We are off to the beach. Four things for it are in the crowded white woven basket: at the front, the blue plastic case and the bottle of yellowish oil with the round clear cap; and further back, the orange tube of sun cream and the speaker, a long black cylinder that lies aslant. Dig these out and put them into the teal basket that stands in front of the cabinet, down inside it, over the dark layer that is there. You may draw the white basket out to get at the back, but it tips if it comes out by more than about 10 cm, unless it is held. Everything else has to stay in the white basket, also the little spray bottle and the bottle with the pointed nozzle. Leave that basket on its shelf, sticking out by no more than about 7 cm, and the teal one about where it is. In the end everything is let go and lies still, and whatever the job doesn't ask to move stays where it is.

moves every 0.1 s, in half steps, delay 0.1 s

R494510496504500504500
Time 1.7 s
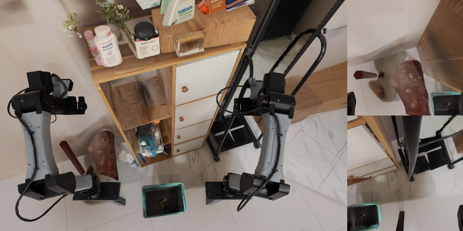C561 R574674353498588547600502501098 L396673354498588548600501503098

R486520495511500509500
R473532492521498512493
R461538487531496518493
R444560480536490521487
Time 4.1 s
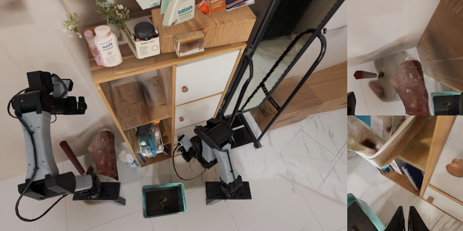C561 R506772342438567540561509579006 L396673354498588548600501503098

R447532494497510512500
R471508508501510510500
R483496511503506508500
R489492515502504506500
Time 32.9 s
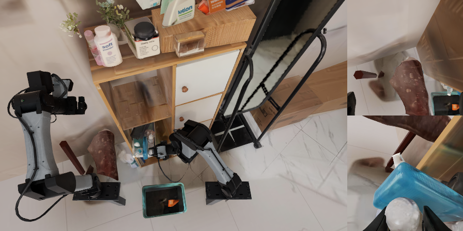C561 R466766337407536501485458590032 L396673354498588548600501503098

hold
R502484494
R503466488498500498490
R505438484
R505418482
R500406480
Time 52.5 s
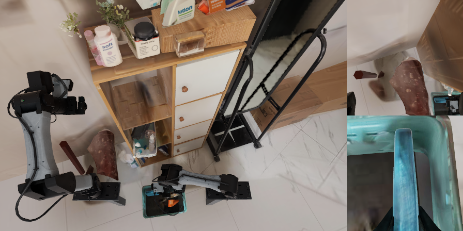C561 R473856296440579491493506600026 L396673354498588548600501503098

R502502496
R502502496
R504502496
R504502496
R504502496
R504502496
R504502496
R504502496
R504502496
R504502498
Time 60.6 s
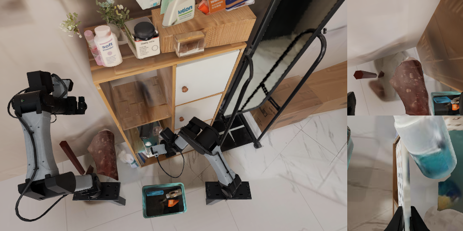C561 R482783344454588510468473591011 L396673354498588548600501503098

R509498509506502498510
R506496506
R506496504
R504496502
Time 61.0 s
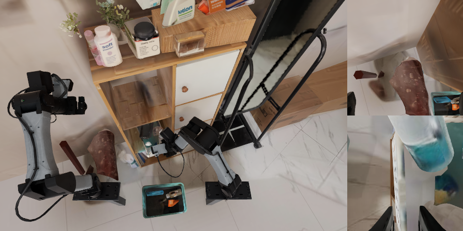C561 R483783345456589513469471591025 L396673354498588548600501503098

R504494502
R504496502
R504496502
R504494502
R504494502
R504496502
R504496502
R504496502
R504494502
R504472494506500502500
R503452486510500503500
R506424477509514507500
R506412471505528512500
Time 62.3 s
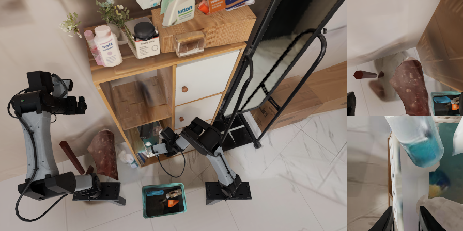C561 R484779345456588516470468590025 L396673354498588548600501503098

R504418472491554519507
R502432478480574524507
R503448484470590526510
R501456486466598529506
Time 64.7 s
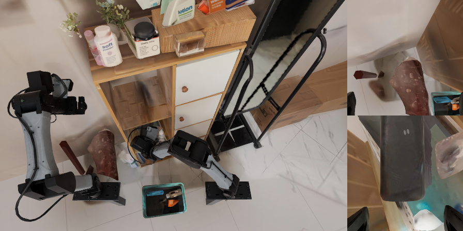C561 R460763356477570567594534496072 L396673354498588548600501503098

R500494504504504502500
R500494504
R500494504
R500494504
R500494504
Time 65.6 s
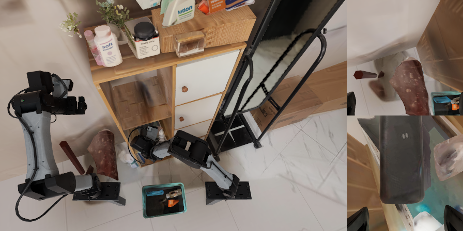C561 R461763356478570568594534495072 L396673354498588548600501503098

hold
R493522513498498498500
R488544525496496496500
R485560537496494494500
R493572543495494492500
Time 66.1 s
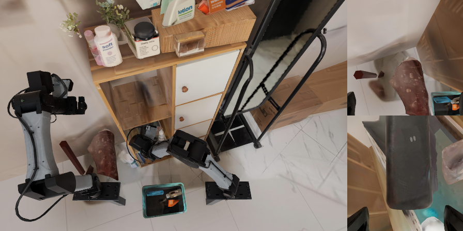C561 R458763359477568569593536495072 L396673354498588548600501503098

R495566540495494490500
R491558535495492492500
R492540521496492494500
R497530508496492494500
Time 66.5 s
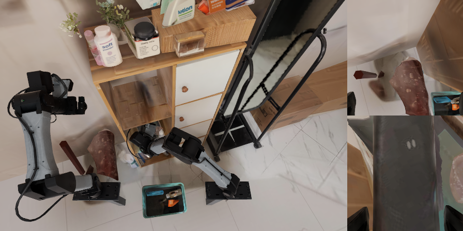C561 R457771366478569569594535495072 L396673354498588548600501503098

R500512502498496496500
R502500502500498498500
hold
hold
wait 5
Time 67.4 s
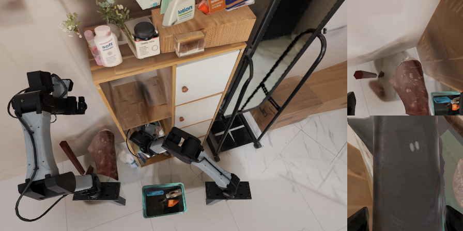C561 R456771366478569569594534496072 L396673354498588548600501503098

R502502500498500498460
R502502500498500498460
R500500498498500500460
R500500498498500500460
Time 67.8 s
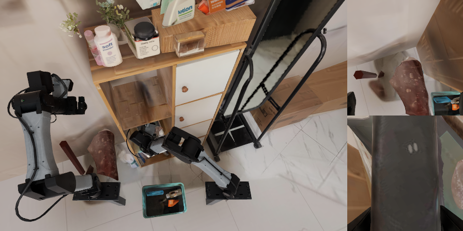C561 R457772367478569569594534496060 L396673354498588548600501503098

R500500498498500500460
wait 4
R498456500514500503490
R498412500531502508490
R502372502545504511490
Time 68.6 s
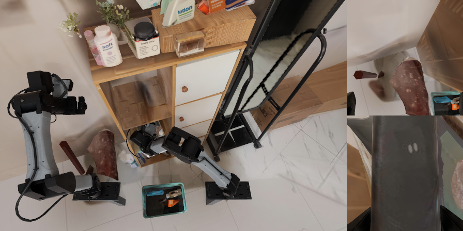C561 R457771366478569569594534497060 L396673354498588548600501503098

R503330510559510516490
R500312496562508519490
R508312477560506520490
R533344439545506513490
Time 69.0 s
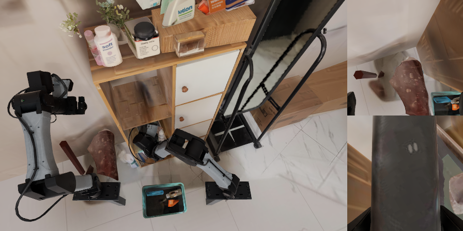C561 R459758365472553580591541505060 L396673354498588548600501503098

R555378412531506508490
R568400395524506504490
R568404393523506506490
R562408389529502506490
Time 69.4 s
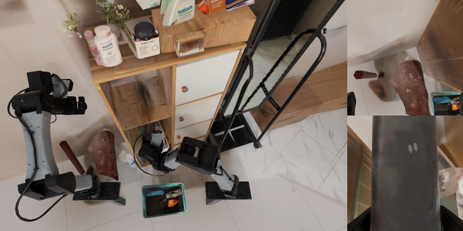C561 R467746348469545584592538514060 L396673354498588548600501503098

R559416383534498501490
R551480382543488479490
R545536382549480458490
R540576389554474442490
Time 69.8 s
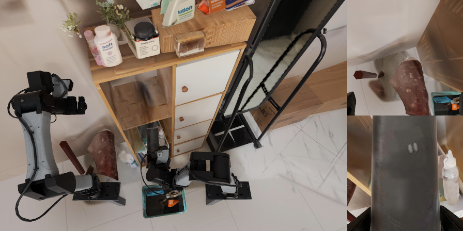C561 R473741326460536584590532529060 L396673354498588548600501503098

R544600394557470429490
R533600401549462432490
R519598404543456437490
R518608418527454438490
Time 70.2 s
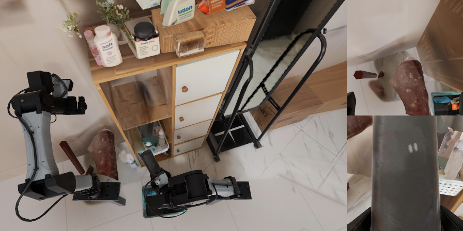C561 R477762306449535579582492556060 L396673354498588548600501503098

R515622429517452438490
R508636451494450442490
R507648465476450446490
R505658462464446449490
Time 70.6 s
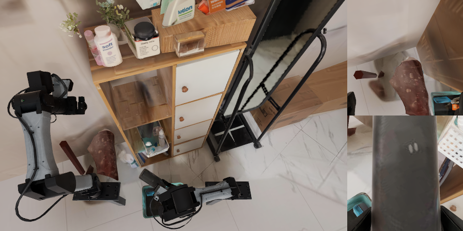C561 R481785295445555563554465577060 L396673354498588548600501503098

R505664458456442453490
R504666442453434461490
R505664429449430468490
R506642427452432476490
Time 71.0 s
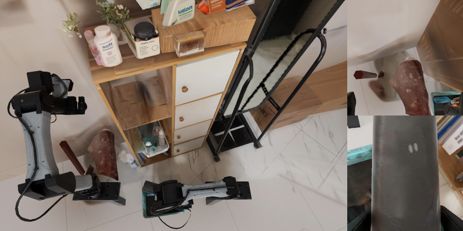C561 R485814290452582532522476594060 L396673354498588548600501503098

R509622429454438481490
R506584441463450491490
R500558450470460496490
R496526468484474501490
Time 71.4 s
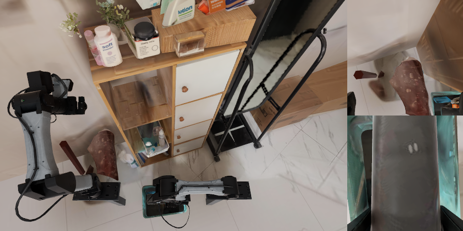C561 R489835283460592502495496600060 L396673354498588548600501503098

R491506483494486504490
R491496491496494506490
R491496493498496506490
R491496493498496506490
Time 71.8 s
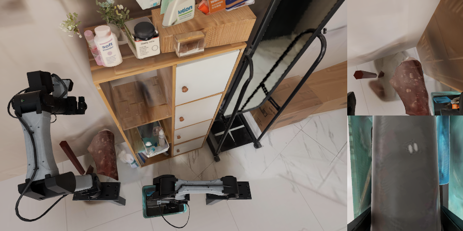C561 R489837281461592496489500599060 L396673354498588548600501503098

R491496493498496506490
R491496493498496506490
R491496493498496506490
R493498492498496504490
R498500494
R502500494
R500500494
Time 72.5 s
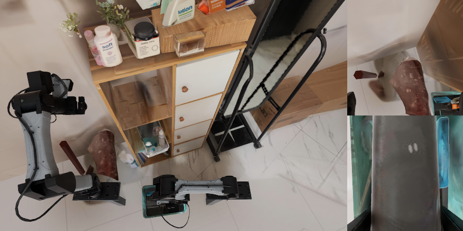C561 R488837281459591496488499599060 L396673354498588548600501503098

R500500496
R500500496
R500500496
R502500496
R500500496
R500500496
R500500496
R497522488496500502490
R493544483494498504490
R491574481494500506490
R492592477492498507490
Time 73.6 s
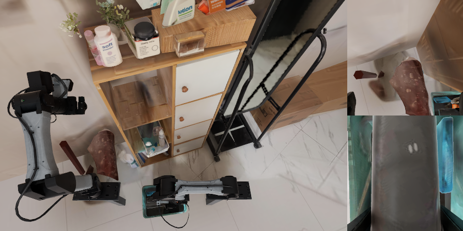C561 R486842280457590495488500599060 L396673354498588548600501503098

R496590478492500505490
R501580484494500500490
R499560488
R495548490
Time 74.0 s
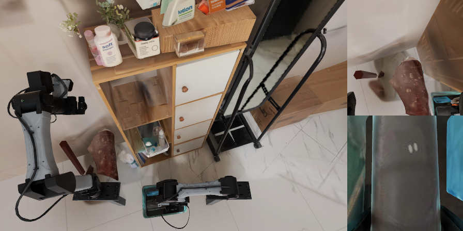C561 R487857279456590493486501599060 L396673354498588548600501503098

R493526490
R495510490
R496502498498504500514
R492500507502504502512
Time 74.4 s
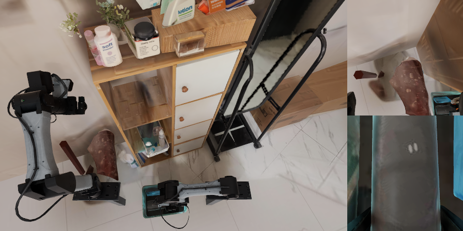C561 R486861279456589493486501599060 L396673354498588548600501503098

R494500504502504502510
R502502504
R506504504
R508504503
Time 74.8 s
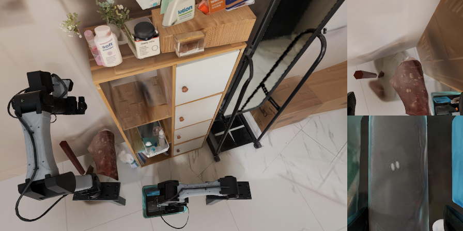C561 R484861278454588493486501599071 L396673354498588548600501503098

R508504503
R508504503
R508504503
R508504503
R508504503
R508504503
R508504503
R506504504
R506502502
R506502502
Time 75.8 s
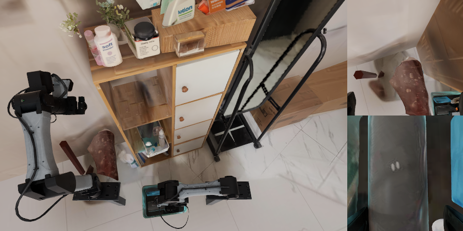C561 R484861279454588494487501599071 L396673354498588548600501503098

R500476502500502500500
R494450502
R495410510500504502500
R487378515498506504500
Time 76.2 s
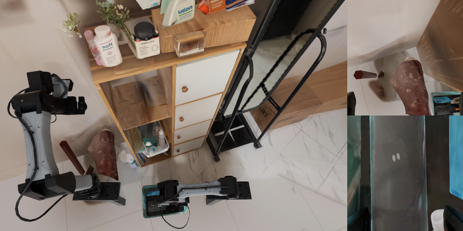C561 R487857279456589494488501599071 L396673354498588548600501503098

R504366550500522496509
R525366586501540486509
R539376613500552480514
R545382621500556476509
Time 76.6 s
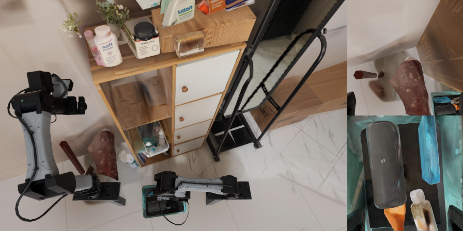C561 R490836287460592499501501600082 L396673354498588548600501503098

R537394612500552480511
R530404598501546486507
R518428573501534492506
R518448553499524492500
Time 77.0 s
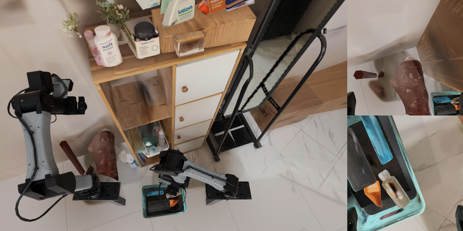C561 R496819305473596508529500596095 L396673354498588548600501503098

R510474523498510496500
R502490504498500500500
R502498496
R504498494
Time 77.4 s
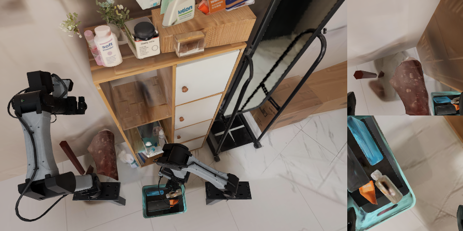C561 R497815309476597510536499593097 L396673354498588548600501503098

R506498494
R506498494
R506498494
R506498494
R506498496
R502498498
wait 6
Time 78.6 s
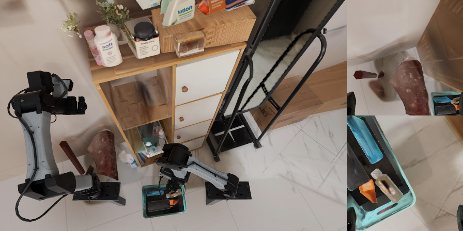C561 R498815309476597510535499594097 L396673354498588548600501503098

hold
hold
hold
hold
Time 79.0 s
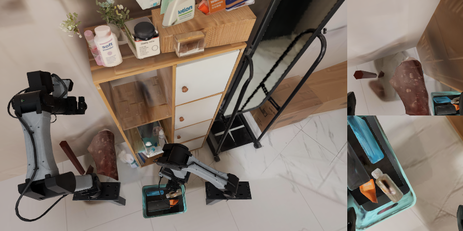C561 R498815309476597509535500594097 L396673354498588548600501503098

hold
hold
hold
hold
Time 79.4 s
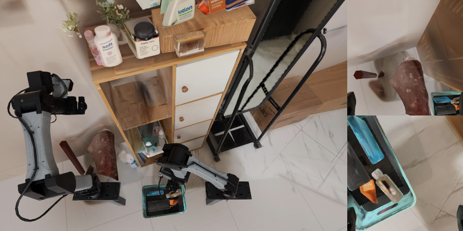C561 R497815309476597509534500594097 L396673354498588548600501503098

hold
hold
hold
hold
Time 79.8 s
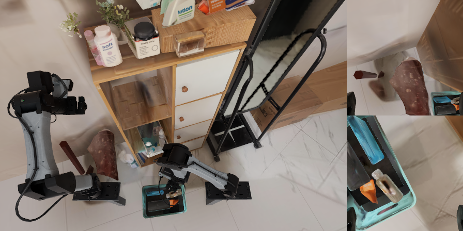C561 R497815309476597509534500594097 L396673354498588548600501503098

done
